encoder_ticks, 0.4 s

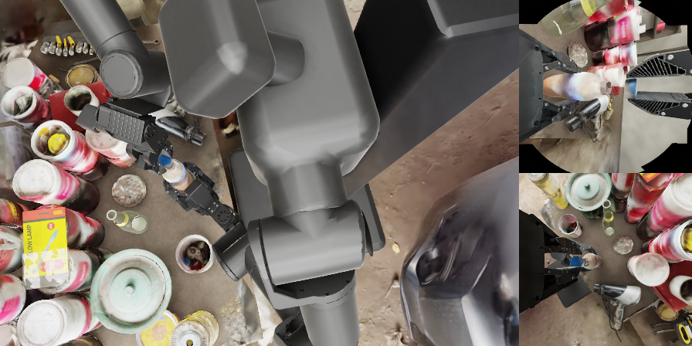R joints -107 -28 118 -142 162 -49 -53, 262 -49 374, 0 0 -100, -52 -86 0, 31. L joints 4 41 -60 -106 15 -3 8, 270 -54 233, 57 -75 -34, -80 -60 0, 64. Camera 75 241 1175, -5 -26 -96, -98 17 0
826,1733,3393,437,3887,1489,1445,31,2088,2509,1363,842,2216,2019,2143,64

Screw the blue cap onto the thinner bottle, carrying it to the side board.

820,1758,3427,455,3864,1501,1493,0,2088,2509,1363,842,2216,2019,2143,23
